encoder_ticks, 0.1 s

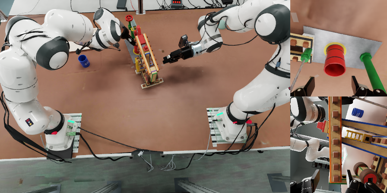R joints 8 17 11 -140 89 100 -81, 333 -134 195, -26 96 -11, 25 -5 -97, 56. L joints -51 29 12 -111 -54 163 -115, 554 61 136, 26 -43 -86, 85 52 0, 73. Camera -257 11 1030, 39 -1 -92, -5 -100 -1
2143,2247,2168,451,3055,3189,1129,56,1467,2375,2180,783,1430,3898,744,73

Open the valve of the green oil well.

2132,2311,2165,494,3048,3139,1091,56,1468,2377,2179,784,1428,3899,746,73
